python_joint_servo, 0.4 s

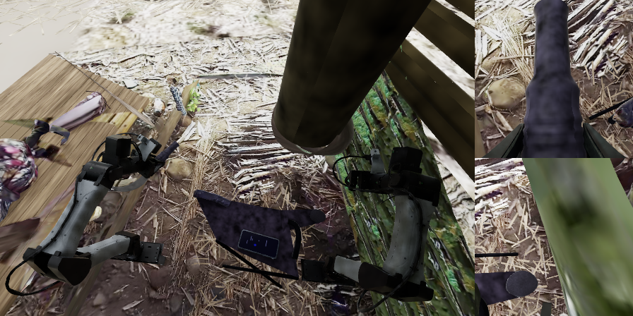R joints -12 76 98 -85 -7 -11, 271 -436 703, 47 3 -88, 3 -100 -2, 98. L joints -8 65 71 -53 15 17, 298 315 662, 61 -35 -72, -50 -86 0, 40. Camera -94 -20 1378, 52 4 -85, 10 -99 2
right.servo_j([-0.206, 1.335, 1.711, -1.478, -0.123, -0.200])
right.gripper.move(0.098)
left.servo_j([-0.138, 1.141, 1.233, -0.929, 0.264, 0.291])
left.gripper.move(0.040)

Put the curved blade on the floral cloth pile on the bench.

left.servo_j([0.417, 1.187, 1.467, -1.198, 0.463, 0.587])
left.gripper.move(0.000)
